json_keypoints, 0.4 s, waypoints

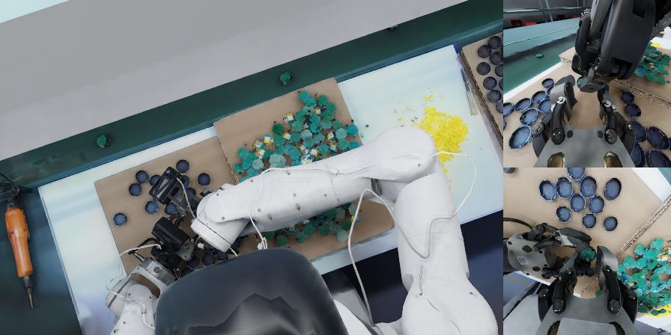R 319 16 40, 23 15 -96, 57 -82 0, 28. L 317 21 25, 57 -82 -9, -82 -57 0, 40. Camera 183 -38 1296, 14 -5 -99, -33 -94 0
{"right": {"points": [292.0, -2.0, 155.6, 305.5, 36.2, 40.0, 333.1, -3.6, 40.3]}, "left": {"points": [248.9, 119.1, 36.0, 292.4, 3.8, 25.0, 341.9, 38.2, 25.1]}}

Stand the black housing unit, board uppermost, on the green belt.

{"right": {"points": [300.6, -18.5, 169.8, 316.1, 16.4, 54.2, 339.4, -17.3, 54.4]}, "left": {"points": [237.8, 136.5, 43.8, 280.7, 20.8, 32.8, 331.4, 56.1, 32.9]}}
